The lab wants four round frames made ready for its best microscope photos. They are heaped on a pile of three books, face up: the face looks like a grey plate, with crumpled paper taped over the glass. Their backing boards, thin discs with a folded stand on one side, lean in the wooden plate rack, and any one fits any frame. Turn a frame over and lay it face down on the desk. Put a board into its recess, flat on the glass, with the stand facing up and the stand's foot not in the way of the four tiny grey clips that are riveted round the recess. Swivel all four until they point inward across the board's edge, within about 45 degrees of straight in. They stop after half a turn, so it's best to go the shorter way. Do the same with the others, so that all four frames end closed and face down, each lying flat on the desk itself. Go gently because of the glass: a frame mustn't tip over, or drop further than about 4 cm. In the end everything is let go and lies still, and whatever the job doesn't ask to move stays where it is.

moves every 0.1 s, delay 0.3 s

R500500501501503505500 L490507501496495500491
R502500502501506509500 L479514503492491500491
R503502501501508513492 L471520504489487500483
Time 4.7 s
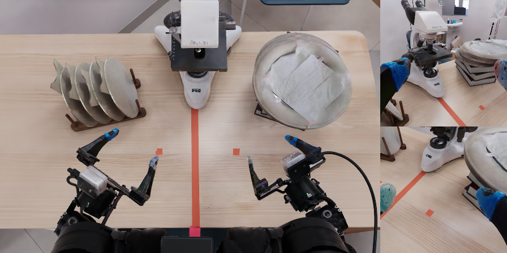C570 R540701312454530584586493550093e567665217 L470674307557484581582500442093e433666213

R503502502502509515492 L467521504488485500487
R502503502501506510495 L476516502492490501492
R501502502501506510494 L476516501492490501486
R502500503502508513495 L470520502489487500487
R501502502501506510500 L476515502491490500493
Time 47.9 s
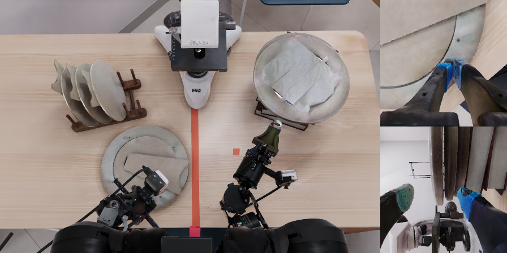C570 R547711328550498586500600502051e539685237 L469742287528592526569499427000e436678226

L497487497e490492497
L498491498e491493498
L499497498
L501499497
L501499498
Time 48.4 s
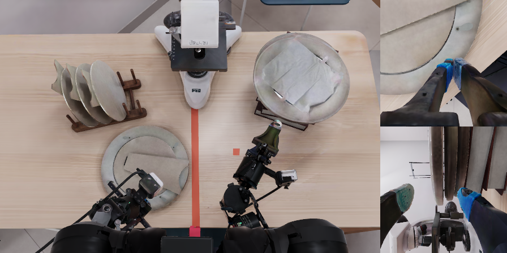C570 R547711328550498586500600502051e539685237 L467739286528592527569500428000e434675224

L501499499
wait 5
L511502500
L519504501
L523503502
L517502504
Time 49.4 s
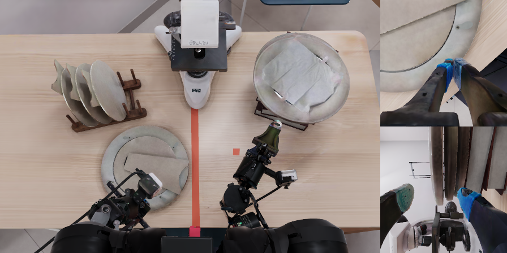C570 R547711328550498586500600502051e539685237 L467739285528592526569500427000e433675224

L511506503
L507508502
L505508502
L505507502
L504505503
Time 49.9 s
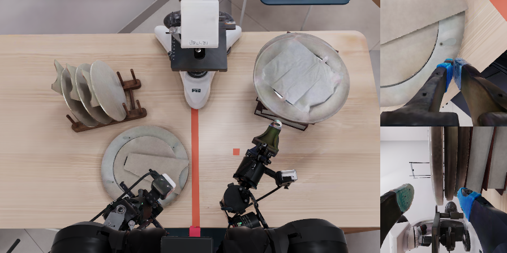C570 R547711328550498586500600502051e539685237 L475741285528592526568499427000e437678225

L502505502
L501507502
L500507502
L501504502
L501501502
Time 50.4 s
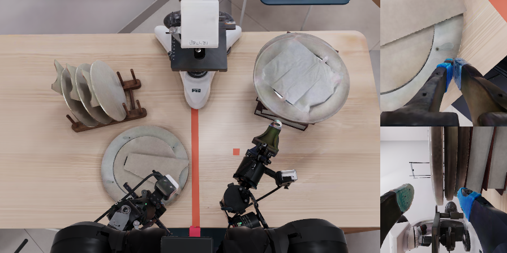C570 R547711328550498586500600502051e539685237 L476743285528592526568499427000e439679226

L500501501
L500501501
L500501502
L500501501
hold
hold
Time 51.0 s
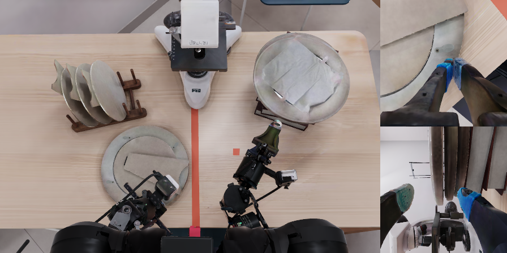C570 R547711328550498586500600502051e539685237 L476744285529592526568499427000e439679226

hold
L502501500
L504500501
L505500501
L506500501
L506500502
L506500503
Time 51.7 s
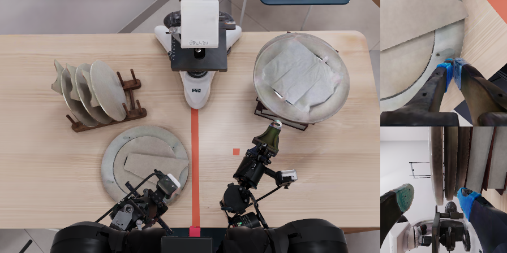C570 R547711328550498586500600502051e539685237 L477744286528592527569500427000e440680227

L504500502
hold
hold
hold
hold
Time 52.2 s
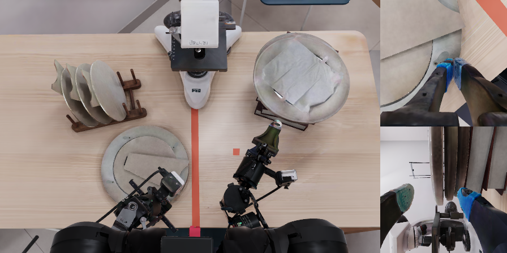C570 R547711328550498586500600502051e539685237 L479744287529592527569500427000e441681228

L501500504
L503501508
L501501511
L499501511
L494501510
L491501509
L489501509
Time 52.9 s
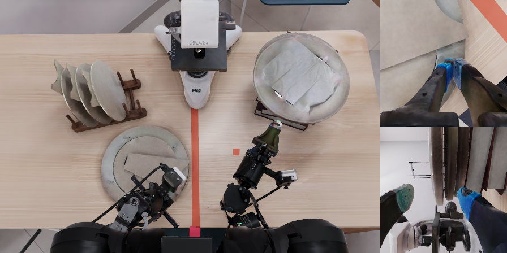C570 R547711328550498586500600502051e539685237 L481744290529592527568499427000e442682230

L488501510
L485501508
L483502506
L486499504
L490496502
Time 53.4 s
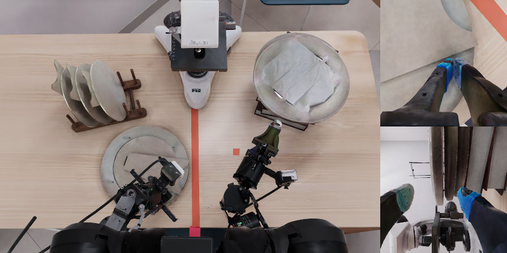C570 R547711328550498586500600502051e539685237 L479744294531591526568498427000e442683233

L494488501
L497480501
L499484502
L500493502
L499498501
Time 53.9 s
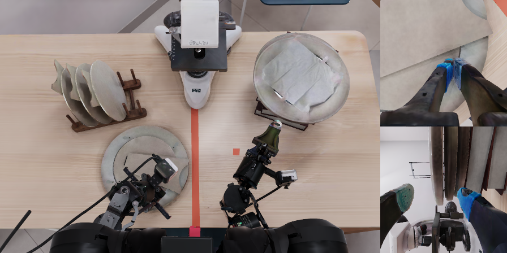C570 R547711328550498586500600502051e539685237 L475743295528593525568499427000e440683234

L499498501
L499498501
L499498501
hold
hold
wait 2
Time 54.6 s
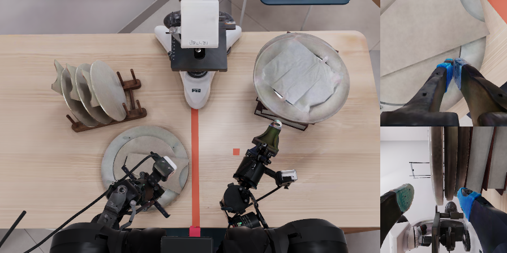C570 R547711328550498586500600502051e539685237 L475740295528592526569499427000e440682233

L493500501500495499500
L485500501500490500500
L475500501500485501500
L471500502500482500500
L468501502500481500500
L469501502500481500500
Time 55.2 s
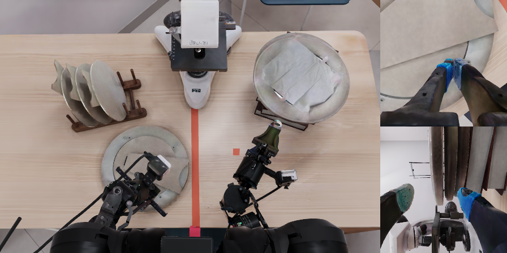C570 R547711328550498586500600502051e539685237 L470740296526592529577499436000e440681231

L468501501500481501500
L468501501500480501500
L469502501500480500500
L470502502500480500500
L470502501500481500500
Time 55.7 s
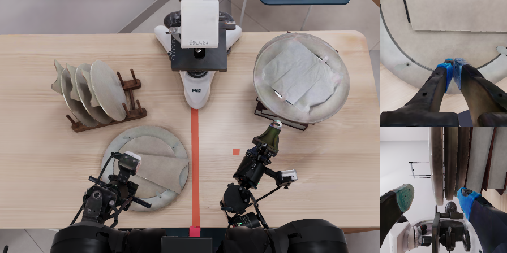C570 R547711328550498586500600502051e539685237 L456739297515592536592500461000e439680227

L470502501500481500500
L479508499499487500500
L489513499499493499500
L497514500499497499500
L499511502
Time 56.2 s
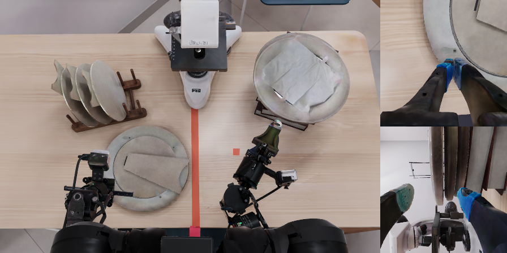C570 R547711328550498586500600502051e539685237 L440740298502592539600501494000e441680226

L499506506
L498503508
L499502511
L501502511
L505502511
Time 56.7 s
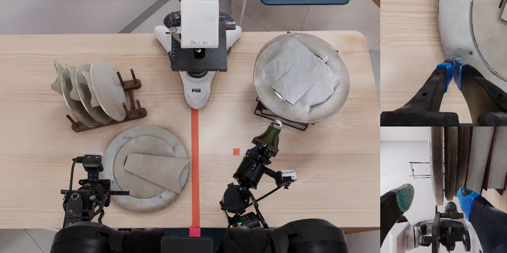C570 R547711328550498586500600502051e539685237 L438744299501592539600500498000e442681227

L507502509
L510502507
L512502506
L515502503
L515502501
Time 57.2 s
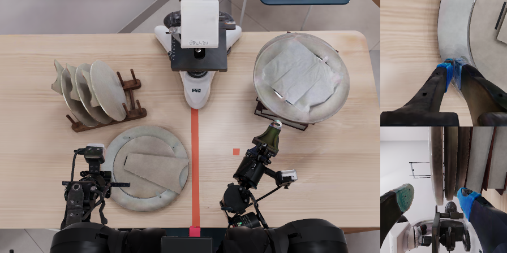C570 R547711328550498586500600502051e539685237 L438744304501592539600500497000e442683232

L516503498
L517503497
L513501498
L507498498
L503489498
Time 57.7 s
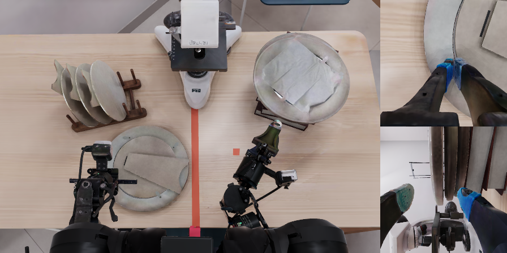C570 R547711328550498586500600502051e539685237 L444744305500592540600501498000e444684232

L502482499
L502486501
L500495501
hold
hold
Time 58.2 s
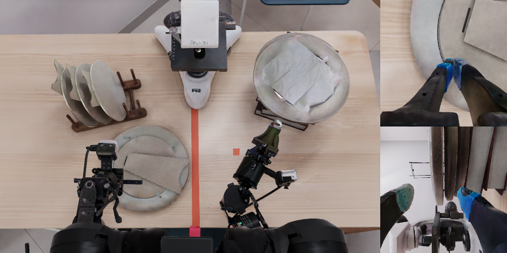C570 R547711328550498586500600502051e539685237 L446740305502592539600499497000e445684232

hold
L501501508502496500500
L502501517503492501500
L505500528505488501500
L508499535507486501500
L509499538508485501500
L510500538507485501500
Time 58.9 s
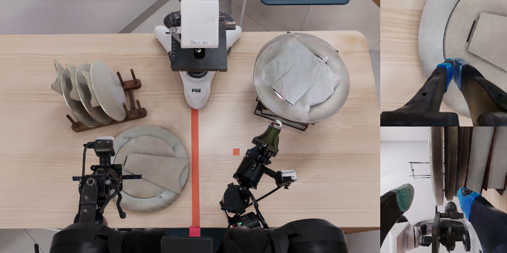C570 R547711328550498586500600502051e539685237 L445740310495591541600502508000e448685235

L510500538507485500500
L510499538507485500500
L509500536506485501500e512500533
L510500534506487501500e510498532
L507506522504494501500
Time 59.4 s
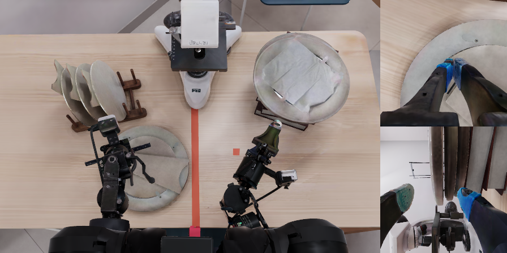C570 R547711328550498586500600502051e539685237 L447740327480585549593501537000e456689248

L506511510
L503512502
L502510501
L498505500
L495504495
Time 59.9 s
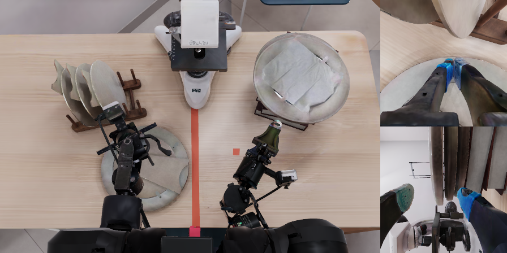C570 R547711328550498586500600502051e539685237 L449744335472582550588501548000e460688256

L494503491
L495504487
L498504485
L502504485e494501488
L506504486e496501490
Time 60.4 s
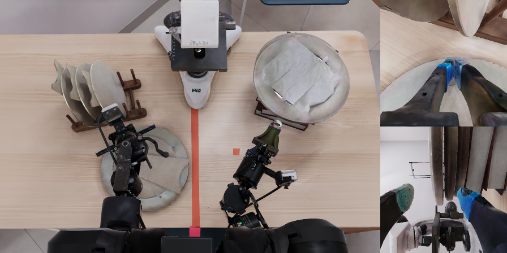C570 R547711328550498586500600502051e539685237 L448744335473581552588499547000e460688256

L509504486
L513504489
L515504492
L514502494
L510500495
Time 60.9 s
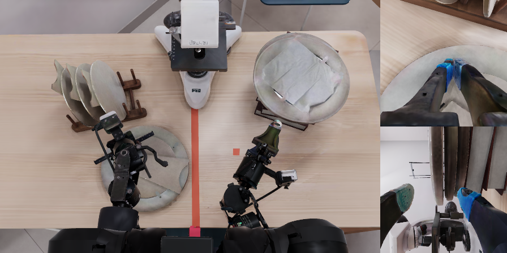C570 R547711328550498586500600502051e539685237 L448744330471580552588500548000e458689251

L507491496
L504482498
L503486501
L500493503
hold
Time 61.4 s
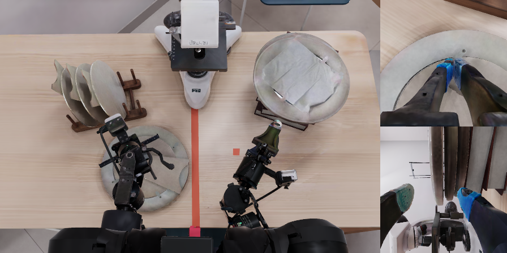C570 R547711328550498586500600502051e539685237 L451742327474583550588499548000e459689249

hold
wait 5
L513500499498504500500
L524501498496509499500
L535500498495513498500
L538499499495515498500
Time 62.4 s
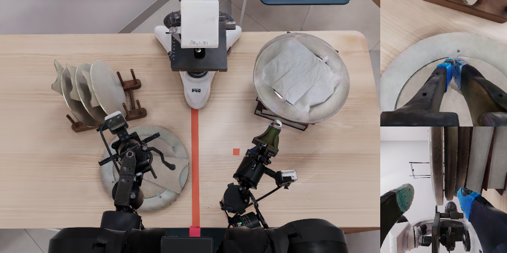C570 R547711328550498586500600502051e539685237 L452740327474582550589500546000e459689249

L532497501497513498500
L532497501497513498500
L536498500496514498500
L533498500497512498500
L532499499496512499500
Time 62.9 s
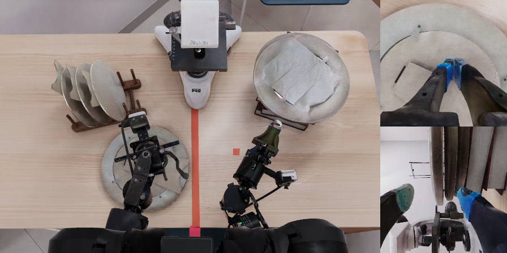C570 R547711328550498586500600502051e539685237 L467741325486588546597502525000e460689250

L535500498495514499500
L533499500496513498500e500499515
L522504501498509499500e497499513
L514509501498506500500
L507512500498503500500
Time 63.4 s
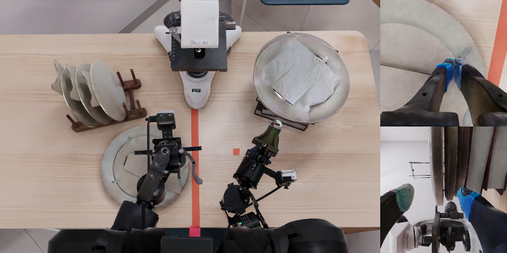C570 R547711328550498586500600502051e539685237 L483740324498591541600500505000e462689254

L504510502
L503505506
L501502508e495498512
L497502508e492498512
L493502509
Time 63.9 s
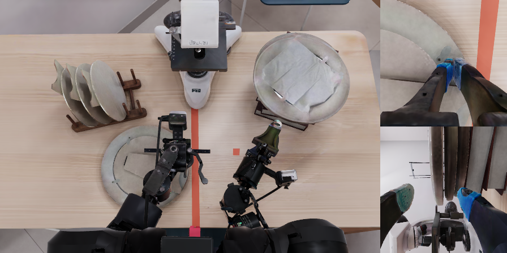C570 R547711328550498586500600502051e539685237 L488744325500592539600501498000e462688258

L489502507
L487502504
L486502502
L485502501
L485502499
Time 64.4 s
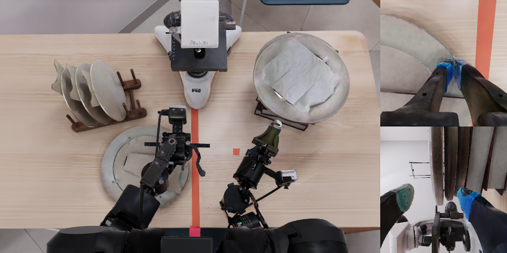C570 R547711328550498586500600502051e539685237 L487744329502592539600499496000e460687262

L486502497e486499498
L489502493e486500496
L489502491
L494503488
L497503487
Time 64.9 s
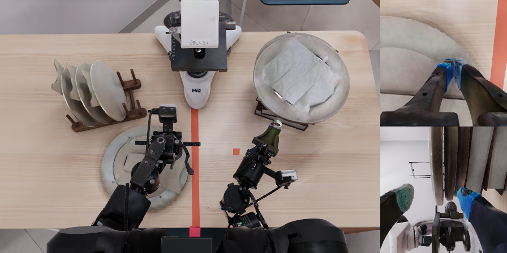C570 R547711328550498586500600502051e539685237 L481744329502592540600499497000e456687261

L499500490
L500499493
L501489497
L501481498
L501485502
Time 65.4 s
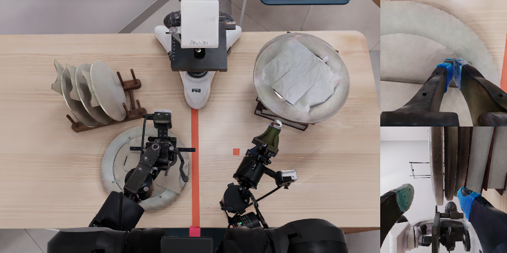C570 R547711328550498586500600502051e539685237 L478744325501592539600500497000e453688258

L501494502
hold
hold
hold
L486500503501503500500
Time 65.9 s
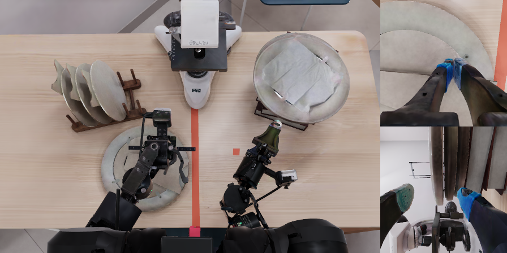C570 R547711328550498586500600502051e539685237 L479740324502592538600499497000e451687258

L472500506501507500500
L461500508500508500500
L460500508500508500500
L460500509501507500500
L474499507501504501500
L474499507501504501500
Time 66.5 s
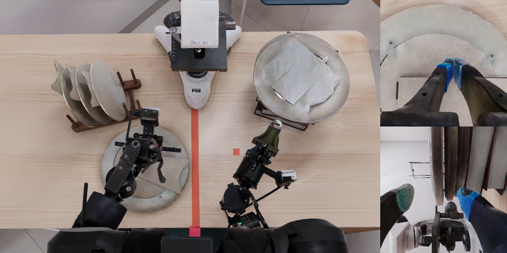C570 R547711328550498586500600502051e539685237 L467740326507592537599499485000e443685258

L471499508501507499500
L460499509500507500500
L470505508500504501500
L484511506
L496512502
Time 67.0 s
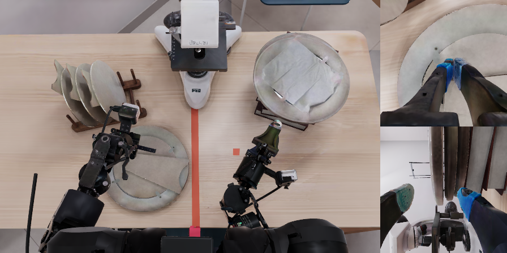C570 R547711328550498586500600502051e539685237 L454741328511592537597499474000e436682258

L500510501
L504506499
L506505494
L509503492
L512503491
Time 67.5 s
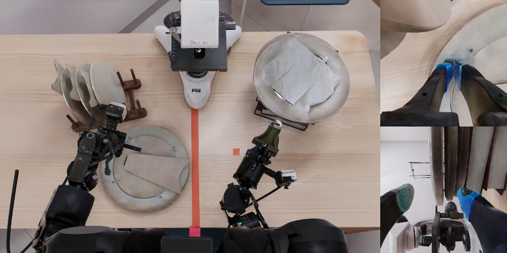C570 R547711328550498586500600502051e539685237 L447744331510592538596501473000e434681260

L513503492
L513503494
L510502495
L507500495
L504491496
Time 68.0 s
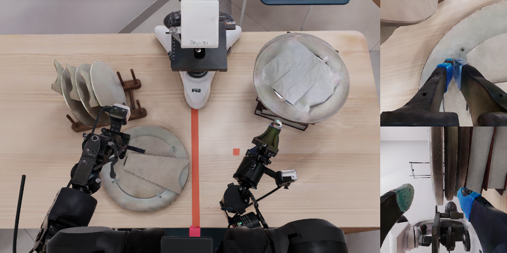C570 R547711328550498586500600502051e539685237 L449744329509592539596501473000e435681259

L503482497
L502485501
L499494502
hold
hold
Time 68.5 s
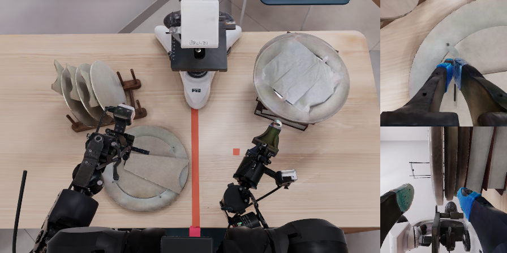C570 R547711328550498586500600502051e539685237 L453741328511592536596500471000e434681258

hold
L509497496499506499514
L517494492498511500511
L524494492498516501524
L529496492498519502516
L529497494498519503525
L529497497499519503518
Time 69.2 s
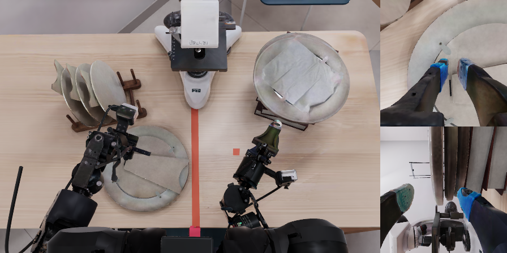C570 R547711328550498586500600502051e539685237 L457739325515593533592499461017e434681258

L531498498499520502526
L530499498499520502518
L529499498498519502525
L528500496498519503517
L528499497498519503525
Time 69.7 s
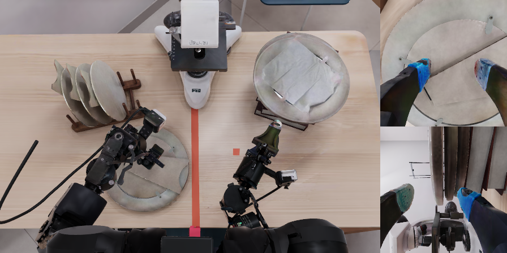C570 R547711328550498586500600502051e539685237 L469738322519595525576502435053e436681262

L528498496498520503517
L528498496499520503513
L527499496499518503506
L517499498499511502500
L514499499499510501500
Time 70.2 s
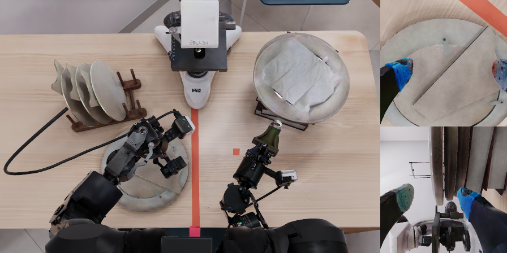C570 R547711328550498586500600502051e539685237 L482738320521597514551501414088e441681268

L514499499499511501500e503493515
L513499499499510502500e502492516
L512499500501509502500
L509499500500507501500
L509499499500506501500
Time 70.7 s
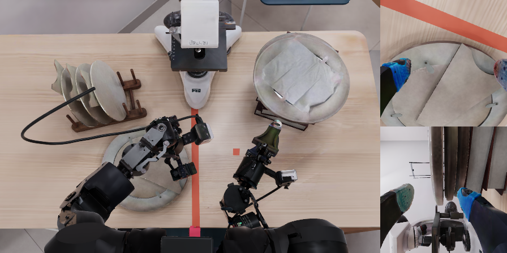C570 R547711328550498586500600502051e539685237 L492738317520598506529500404092e446680274

L509499500500506501500
L509499499500506501500e501492513
L508499499500506501500e500490514
L504499502501504501500
hold
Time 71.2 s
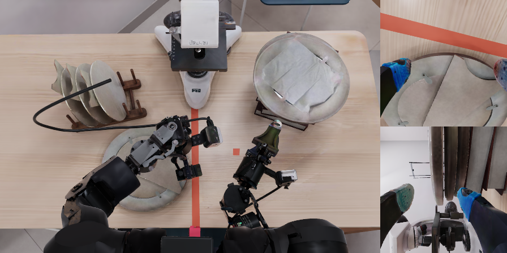C570 R547711328550498586500600502051e539685237 L496738316520598503520499402092e447679278

hold
hold
hold
hold
hold
hold
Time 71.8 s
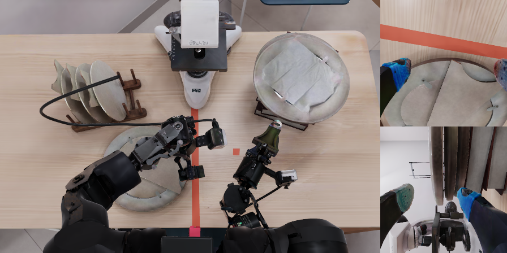C570 R547711328550498586500600502051e539685237 L497738316519598503517500401092e448677280

L500511500
L500522500
L499526498
L500524496
L493516494
L486509494
L480504494e483496498
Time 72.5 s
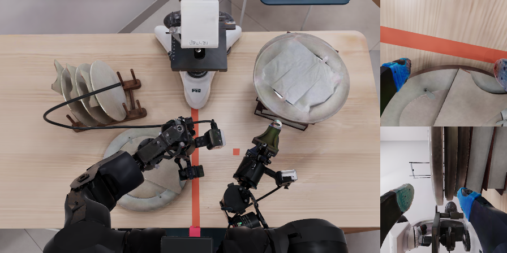C570 R547711328550498586500600502051e539685237 L497745318520598505518501402092e449677280

L475502494e479495497
L465502493
L459502493
L468503493499501503500
L468504493499500503500
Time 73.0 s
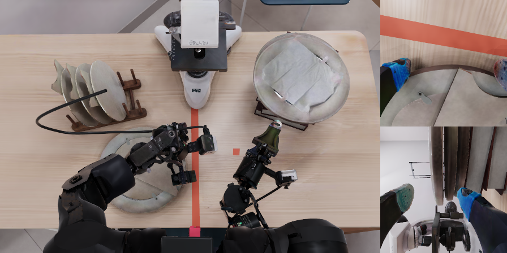C570 R547711328550498586500600502051e539685237 L492747316522597504517500401092e444677279

L466503492
L469503493
L465503492499500504500
L464502491
L470502493
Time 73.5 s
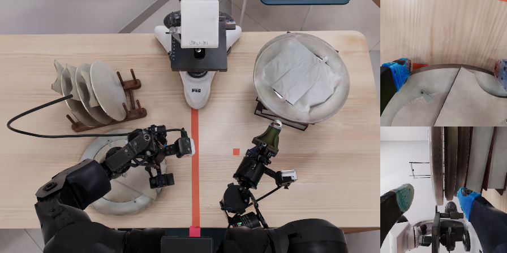C570 R547711328550498586500600502051e539685237 L478747314522597504517500401092e434674275

L467503494499500503500
L465502492
L469502493
L465503493500500504500
L465502492e485487494
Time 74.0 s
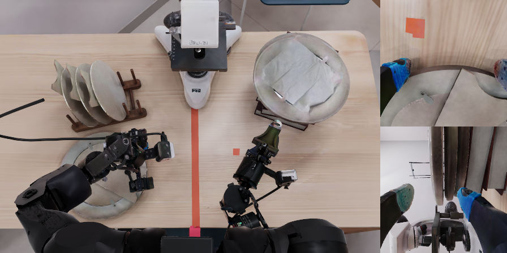C570 R547711328550498586500600502051e539685237 L464748311523597503516499401092e426670271

L469502493499500503500e488488496
L463503492499500505500
L463502492
L468501494499500503500
L464502493499500504500
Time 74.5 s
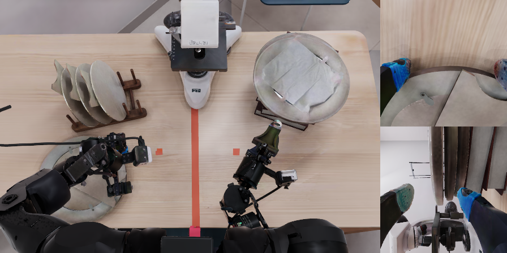C570 R547711328550498586500600502051e539685237 L452748309522597503516500401092e420665268

L464502492
L468502493499500504500
L469502493498499505500
L476501493
L473501492
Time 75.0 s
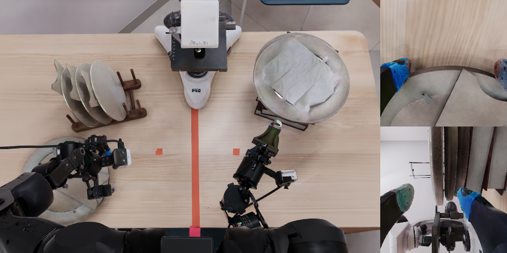C570 R547711328550498586500600502051e539685237 L439748307523597504516501401092e416662266

L470502492499500504500
L484493495499500504500
L497483498499500503500
L504472500
L505467501
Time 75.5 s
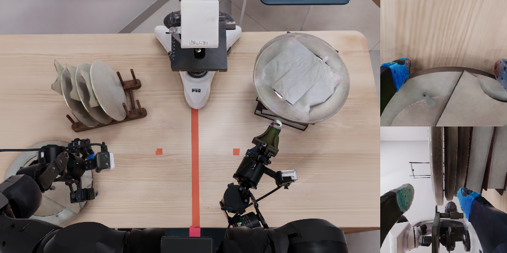C570 R547711328550498586500600502051e539685237 L429748305521598503517500401092e414659265

L501479499
L501492500
L501499499
L502500499
hold
